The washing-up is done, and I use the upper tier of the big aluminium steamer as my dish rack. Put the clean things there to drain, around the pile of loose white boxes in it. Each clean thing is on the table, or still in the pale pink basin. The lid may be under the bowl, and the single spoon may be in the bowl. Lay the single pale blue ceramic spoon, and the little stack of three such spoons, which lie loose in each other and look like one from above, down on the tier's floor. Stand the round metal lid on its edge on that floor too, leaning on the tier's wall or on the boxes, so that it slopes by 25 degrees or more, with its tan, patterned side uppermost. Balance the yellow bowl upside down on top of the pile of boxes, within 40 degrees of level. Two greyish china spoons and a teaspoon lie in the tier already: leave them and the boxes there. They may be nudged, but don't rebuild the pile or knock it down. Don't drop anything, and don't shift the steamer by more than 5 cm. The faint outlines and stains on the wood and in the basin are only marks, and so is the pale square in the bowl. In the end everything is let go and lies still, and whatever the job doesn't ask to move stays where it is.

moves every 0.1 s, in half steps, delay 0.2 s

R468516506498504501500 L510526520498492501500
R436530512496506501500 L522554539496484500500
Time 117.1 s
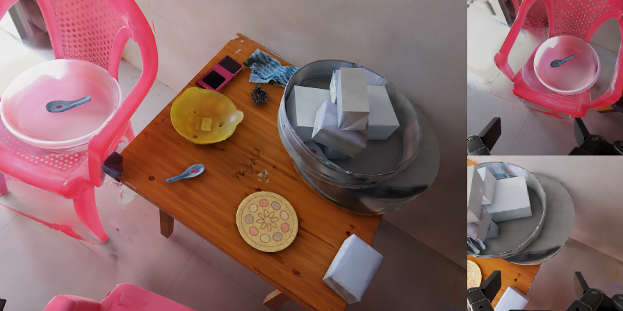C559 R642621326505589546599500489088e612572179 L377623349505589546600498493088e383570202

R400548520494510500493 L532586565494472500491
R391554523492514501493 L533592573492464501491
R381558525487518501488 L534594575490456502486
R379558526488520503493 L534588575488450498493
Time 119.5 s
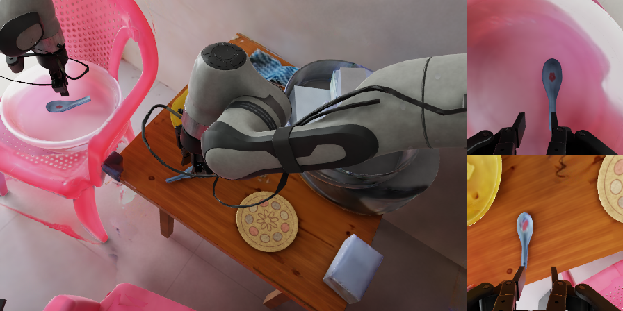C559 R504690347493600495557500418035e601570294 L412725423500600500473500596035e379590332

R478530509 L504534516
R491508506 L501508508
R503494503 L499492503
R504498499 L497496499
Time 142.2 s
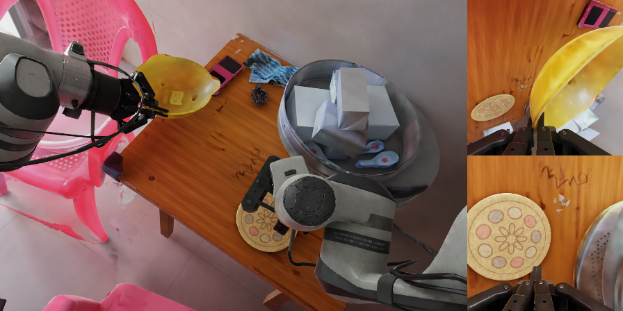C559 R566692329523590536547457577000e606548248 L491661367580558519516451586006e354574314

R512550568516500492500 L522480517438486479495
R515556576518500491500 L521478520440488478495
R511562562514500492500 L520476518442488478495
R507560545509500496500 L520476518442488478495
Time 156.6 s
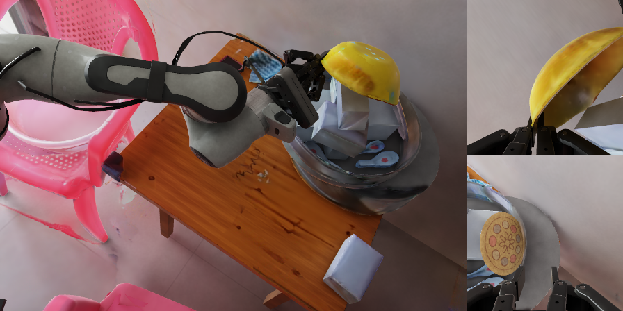C559 R655628375510589544598484510036e635548231 L575632394573476564563560451006e415625335

L502538499
L502526499
L502522499
L501518497
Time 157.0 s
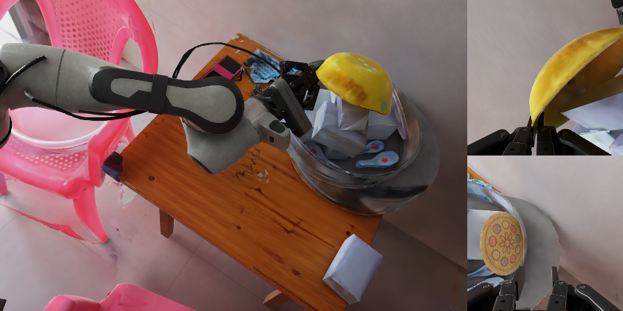C559 R655628375510589544598484510036e635548231 L575641394573476563563560450006e416628335

L502518499
L500510500e506490498
L500506500e506488498
hold
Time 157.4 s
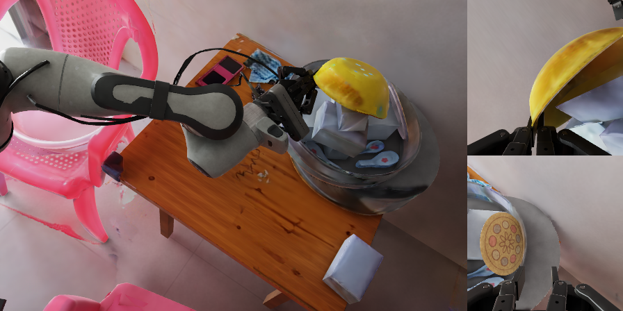C559 R655628375510589544598484510036e635548231 L575644394573475563563559450006e416629334

hold
hold
hold
L500502500499498498525
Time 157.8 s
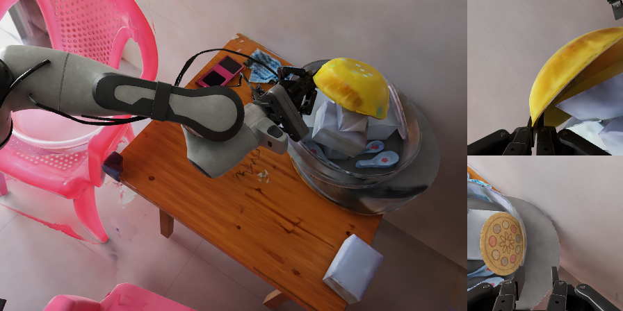C559 R655628375510589544598484510036e635548231 L575644394573475563563560450006e417628334

L500500500500500500525
L500500500500500500523
L500498500500500500513
L485500489
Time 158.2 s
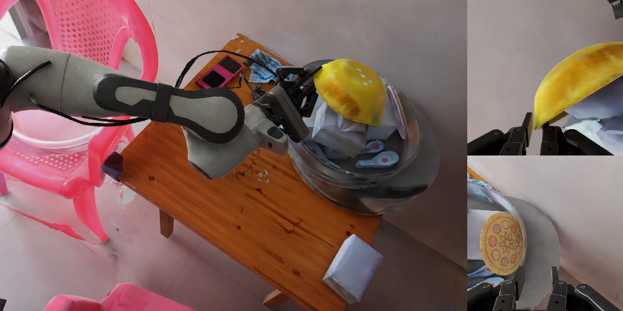C559 R655628375510589544598484510036e635548231 L575645394573475564563559450026e416628334

L467502476
L452502471
L450500472e445482519
L445494464e442476516
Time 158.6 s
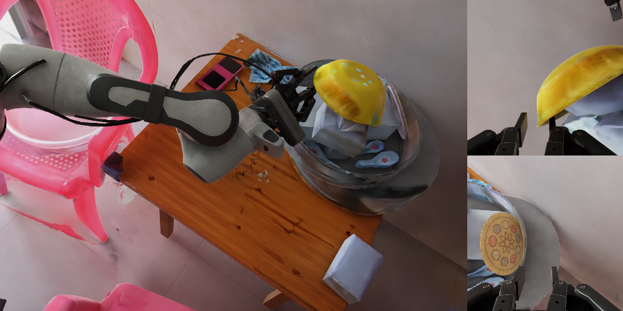C559 R655628375510589544598484510036e635548231 L572645391573475564563559450030e413628336

L436492456
L411474453
L396458455
L407448459
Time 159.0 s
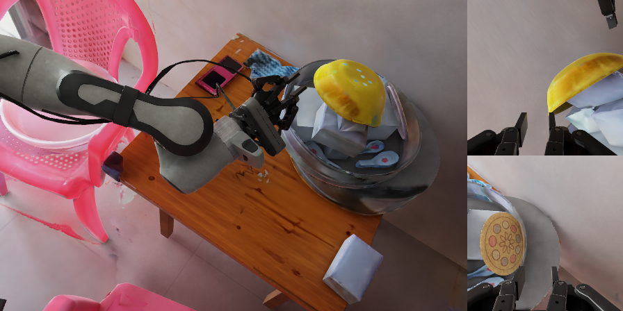C559 R655628375510589544598484510036e635548231 L560644383573475564563559450030e400623339

L426456469
L466478485
L493494494e490508502
L506500500e505512502
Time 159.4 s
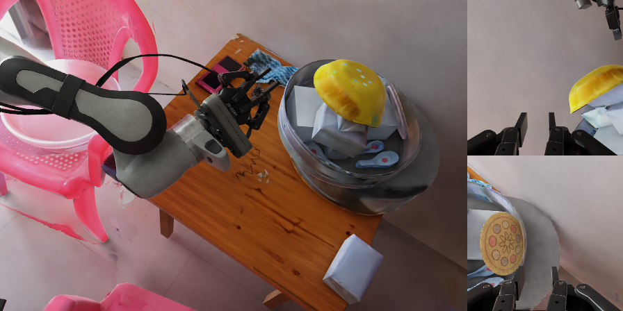C559 R655628375510589544598484510036e635548231 L543635376573475564563559450030e382618341

L504500500
L501496502
L499496503
hold
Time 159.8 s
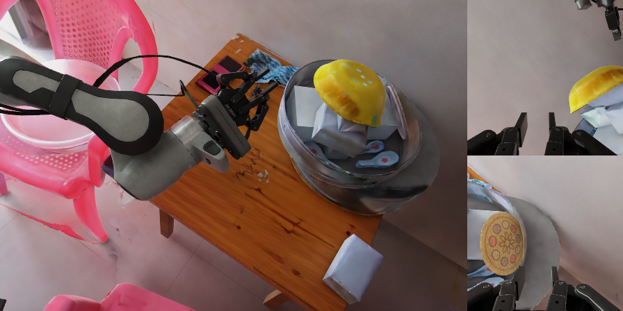C559 R655628375510589544598484510036e635548231 L543635376573476564563559450030e381619341

hold
hold
hold
hold
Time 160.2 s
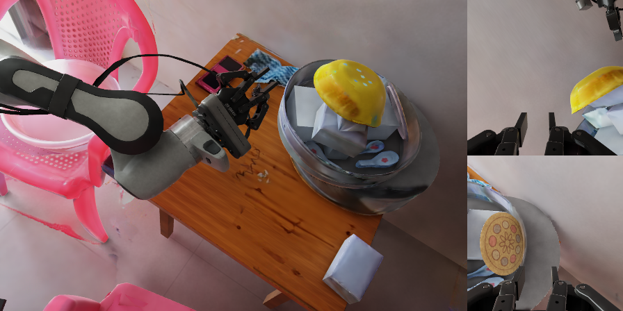C559 R655628375510589544598484510036e635548231 L543635376573475564564559451030e381619341

hold
hold
hold
hold
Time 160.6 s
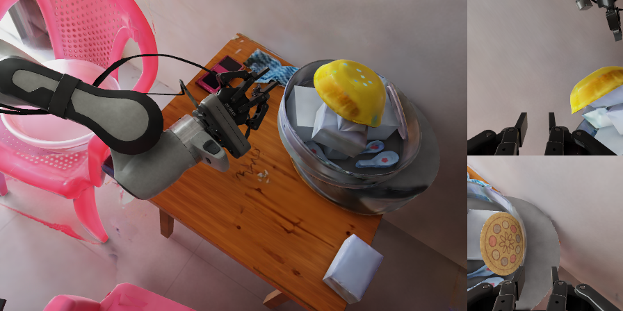C559 R655628375510589544598484510036e635548231 L543635376573475564564559450030e381619341

hold
hold
hold
hold
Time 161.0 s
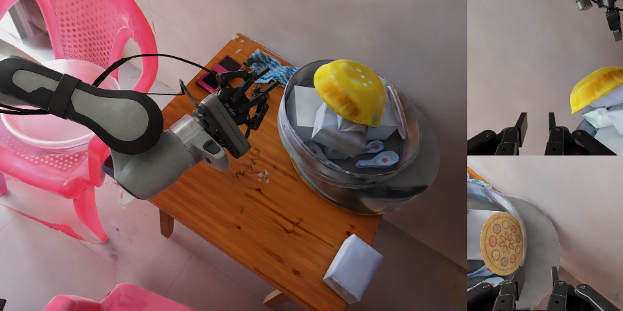C559 R655628375510589544598484510036e635548231 L543635376573475564564559450030e381619341

done
